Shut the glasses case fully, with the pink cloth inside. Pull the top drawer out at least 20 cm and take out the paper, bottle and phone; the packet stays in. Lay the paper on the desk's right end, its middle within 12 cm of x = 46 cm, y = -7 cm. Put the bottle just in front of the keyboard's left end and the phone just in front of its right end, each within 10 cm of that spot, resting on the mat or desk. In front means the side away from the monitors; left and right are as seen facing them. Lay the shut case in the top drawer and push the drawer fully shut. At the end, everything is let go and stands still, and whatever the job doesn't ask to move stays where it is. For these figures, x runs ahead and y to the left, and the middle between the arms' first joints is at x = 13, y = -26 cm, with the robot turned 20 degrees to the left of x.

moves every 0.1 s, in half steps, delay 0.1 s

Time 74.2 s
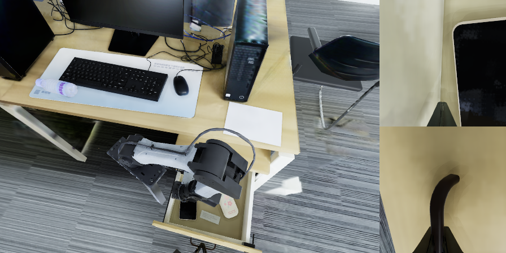C560 R511726248521553582512415552009 L487735296466594509593535486000

L491532496494496499500
L493526495496496501500
L495522495
L495518495
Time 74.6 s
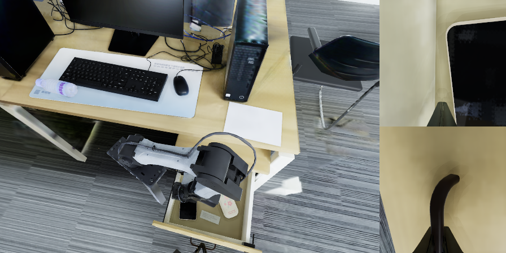C560 R511726248521553582512415552009 L487738296467594508593534486000

L491516496
L487516497
L487514497
L497512497
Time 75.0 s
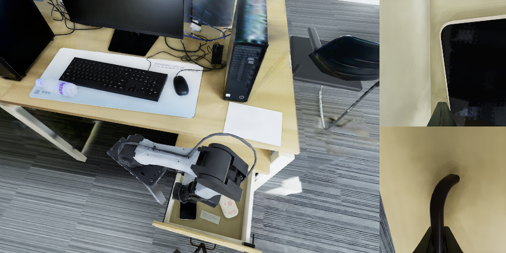C560 R511726248521553582512415552009 L486739296466594508593535486000

L511506495
L523504495
L522500499
L521498501
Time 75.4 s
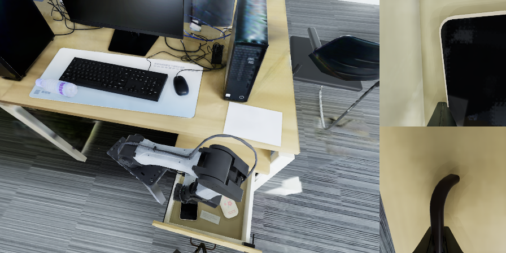C560 R511726248521553582512415552009 L489740295467594506593534487000

L519498502
L517496502
L517496502
L511496504
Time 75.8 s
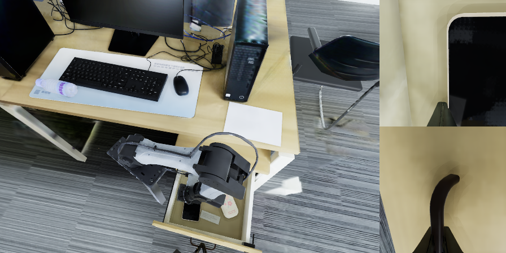C560 R511726248521553582512415552009 L492740294466594506593534487000

L505496505
L505466503502500498510
L507438503501500494510
L520430499502498483530
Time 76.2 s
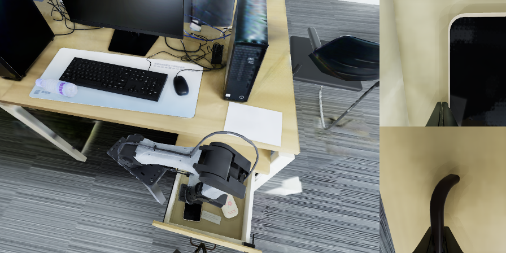C560 R511726248521553582512415552009 L492737295466594506593535487009

L538438495502496475523
L546454494505494470534
L546462496507492466523
L550462495508492463535
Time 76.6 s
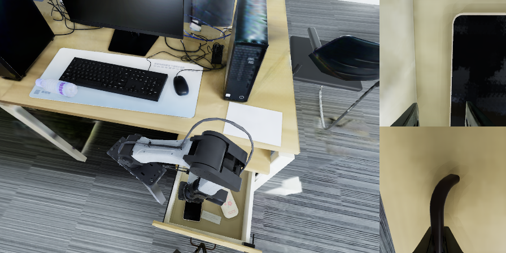C560 R511726248521553582512415552009 L495729294475597506596525489053

L556462493508492461523
L562462492507492459534
L564460492507492457523
L550470495505492468512
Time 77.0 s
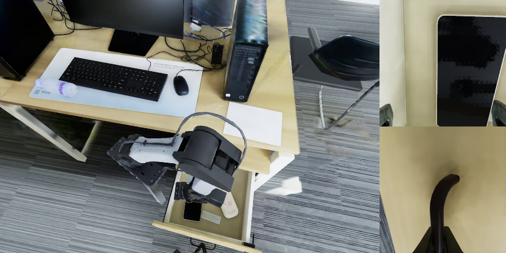C560 R511726248521553582512415552009 L499724293490599508599511492097

L540480497503494477500
L531488499503496485500
L526490498503498487500
L524490499502498489500
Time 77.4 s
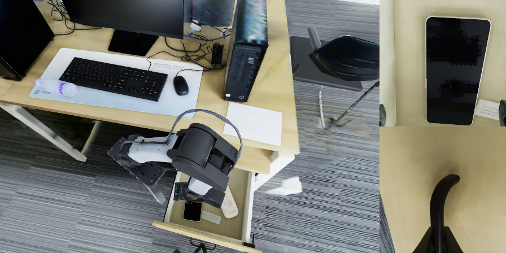C560 R511726248521553582512415552009 L501723293495599509600506494097

L522490499502498489500
L520490498502498491500
L514494499501500494500
L506498499
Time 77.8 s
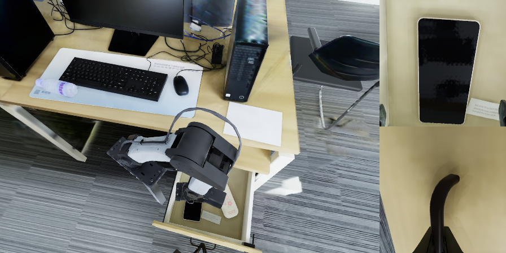C560 R511726248521553582512415552009 L504722293499600510600502495097

hold
hold
hold
L492528494490510502500
L487554487482518502500
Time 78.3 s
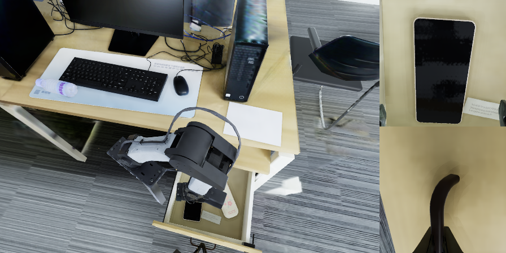C560 R511726248521553582512415552009 L504722293500600509600500495097

L483556488480518504500
L481560490485514506500
L496552491488508501500
L502550489492506500500
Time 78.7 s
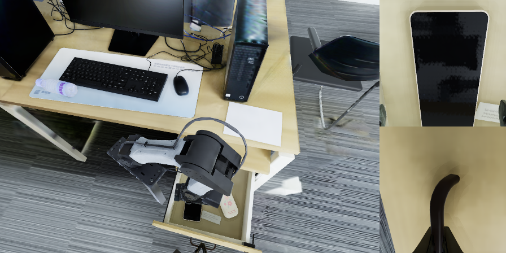C560 R511726248521553582512415552009 L502730292499600504599501487097

L498548492492504502500
L497540495494502501500
L493536495495502503500
L489530498495502505500
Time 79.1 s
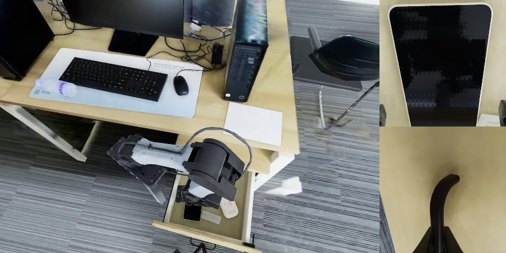C560 R511726248521553582512415552009 L503735291501600503599499486097

L489528498495502505500
L487528499497502505500
L486530501497500505500
L486526501497500505500
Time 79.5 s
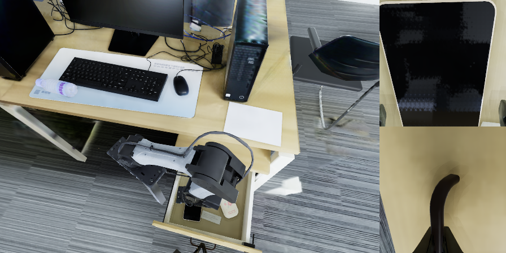C560 R511726248521553582512415552009 L504738291501600503599499486097

L486522501497500505500
L486520501497500505500
L484518502497500507500
L484516502497500507500
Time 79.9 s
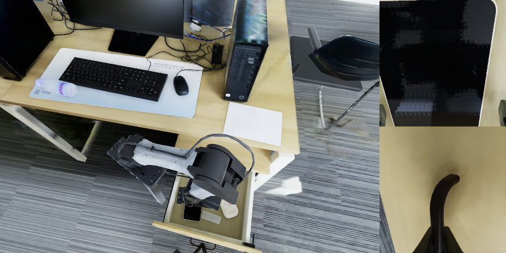C560 R511726248521553582512415552009 L505739290502600502599498486097

L484514502497500507500
L482514502497500507500
L480512502497500507500
L482510502497500507500
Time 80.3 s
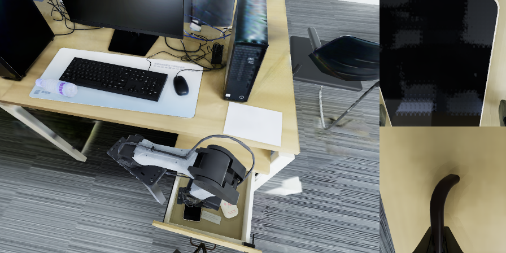C560 R511726248521553582512415552009 L504740291501600502599499486097

L490506502
L492506502
L492506502
L492504500
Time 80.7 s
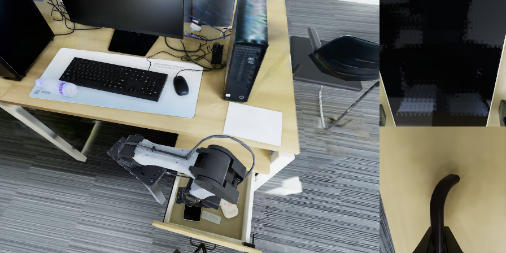C560 R511726248521553582512415552009 L504741291500600501599500487097

L492504500
L492504502
L492504502
L492504502
L492504502
L492504502
L492504502
L492504502500502502460
L492504502500502502460
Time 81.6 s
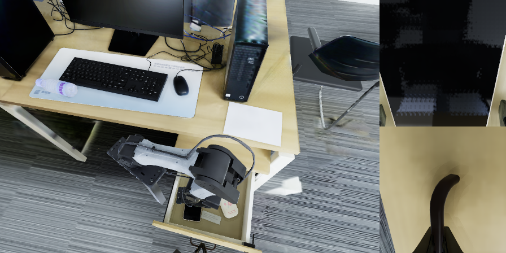C560 R511726248521553582512415552009 L503741291500600501599500486079

L494504501500502502460
L494504501500500502460
L494504501500500502460
L494504501500500502460
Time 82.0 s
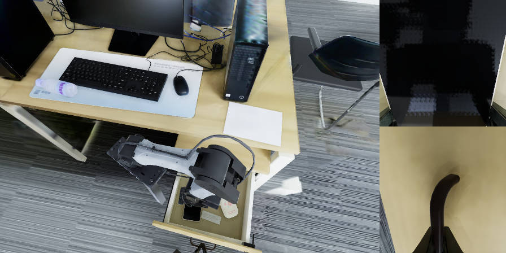C560 R511726248521553582512415552009 L503741290500600501599500486075

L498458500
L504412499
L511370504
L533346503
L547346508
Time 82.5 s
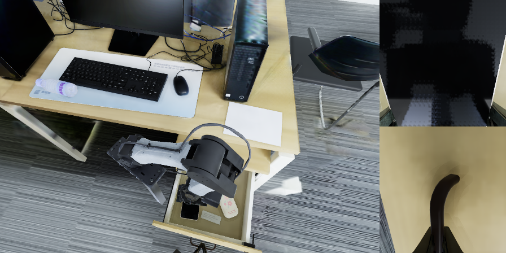C560 R511726248521553582512415552009 L504726291499600500599501487052

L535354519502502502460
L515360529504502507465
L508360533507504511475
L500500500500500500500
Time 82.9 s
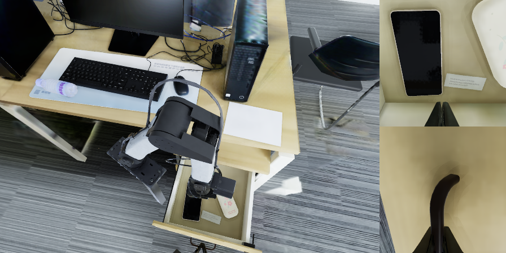C560 R511726248521553582512415552009 L512704293503600499599497488000

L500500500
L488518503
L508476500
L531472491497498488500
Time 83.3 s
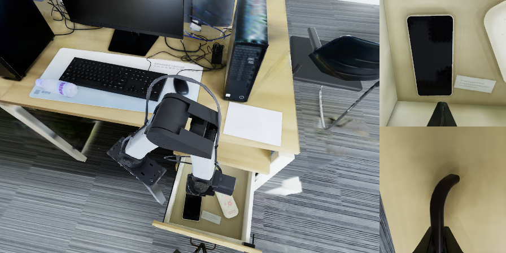C560 R511726248521553582512415552009 L509707294498600500599502487000

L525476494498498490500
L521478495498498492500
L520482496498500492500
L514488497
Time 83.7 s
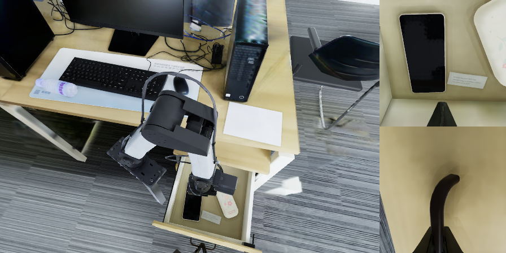C560 R511726248521553582512415552009 L511705293502600499599498487000

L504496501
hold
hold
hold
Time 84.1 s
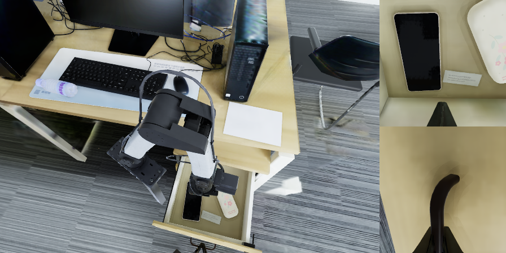C560 R511726248521553582512415552009 L512704293502600499599497487000

hold
L496514499504500499525
L491528498506498499525
L489542496510498498540
L481554498512498499525
L477556499512498499539
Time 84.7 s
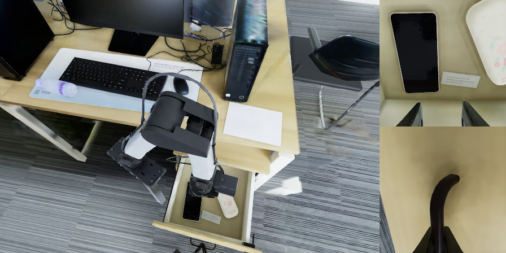C560 R511726248521553582512415552009 L511708292503600500599497488047

L482550502512498497526
L486542503511498495513
L489530505509498496500
L487526507508498498525
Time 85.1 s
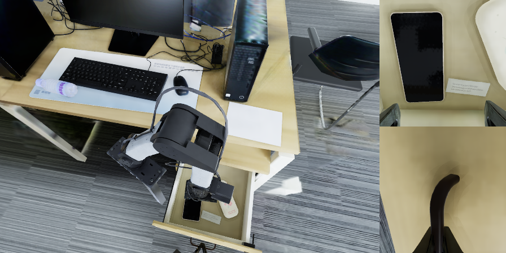C560 R511726248521553582512415552009 L510713291505600504599496488073

L485528507508498500525
L481532508508498500514
L481532506511500502500
L483530506510500500500
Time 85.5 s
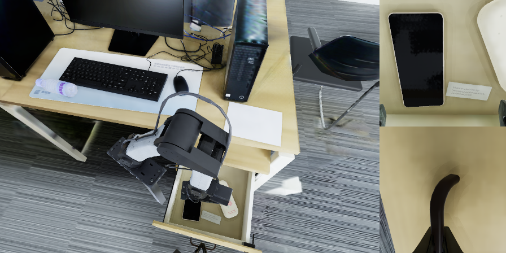C560 R511726248521553582512415552009 L510715291505600505599495488097

L485524506508500500500
L489520507506498501500
L491516506
L489514507
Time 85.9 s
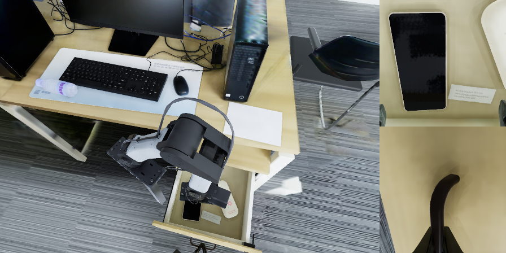C560 R511726248521553582512415552009 L509717291505600506599495488097

L490514509
L490514509
L491512506
L495506503
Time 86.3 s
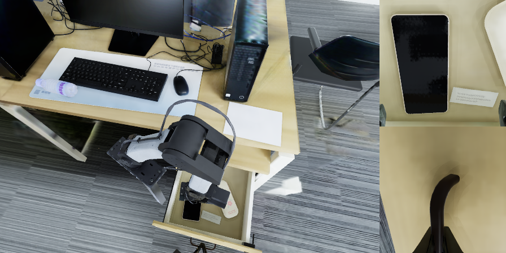C560 R511726248521553582512415552009 L508718292505600508599496489097

hold
hold
hold
hold
